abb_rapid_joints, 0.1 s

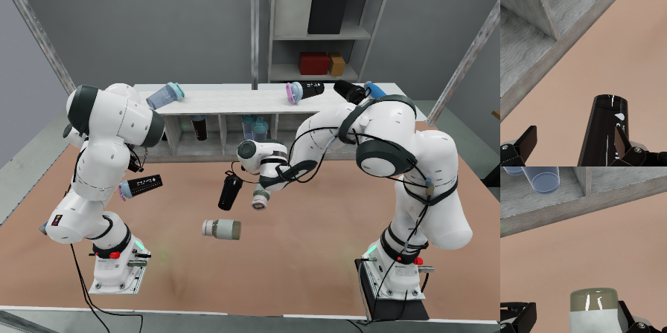R joints 96 28 -35 -118 -27 143 102, 361 -24 128, 49 -16 -86, -28 -96 2, 89. L joints -93 39 107 -160 -88 119 132, 401 576 136, 35 -35 -87, -77 -63 -5, 87. Camera -441 -3 967, 71 2 -70, 2 -100 -1
T_ROB_R: MoveAbsJ [95.5,27.6,-34.8,-117.8,-26.8,143.3,102.3], vmax, fine, tool0;
T_ROB_R: g_MoveTo 88.6;
T_ROB_L: MoveAbsJ [-93.3,38.9,106.9,-159.6,-87.6,118.8,132.3], vmax, fine, tool0;
T_ROB_L: g_MoveTo 87.3;

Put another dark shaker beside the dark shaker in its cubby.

T_ROB_R: MoveAbsJ [91.7,22.0,-30.4,-122.1,-20.6,144.7,95.1], vmax, fine, tool0;
T_ROB_L: MoveAbsJ [-98.4,46.3,107.6,-160.5,-80.6,118.7,125.0], vmax, fine, tool0;
T_ROB_L: g_MoveTo 87.6;
